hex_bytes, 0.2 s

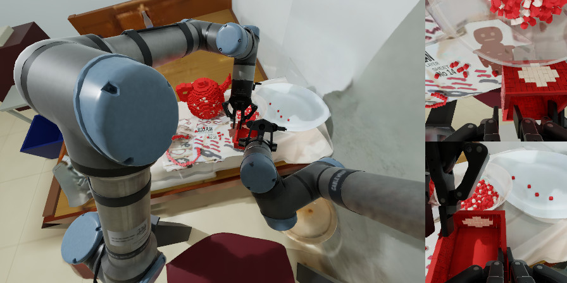R 92 584 309, 15 73 66, 97 2 -24, 7. L 20 559 362, -16 76 -63, 97 0 -24, 23. Camera 654, -12 88 47, 99 14 0

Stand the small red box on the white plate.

800800800800800800FFF7F58087E9800800800BF2
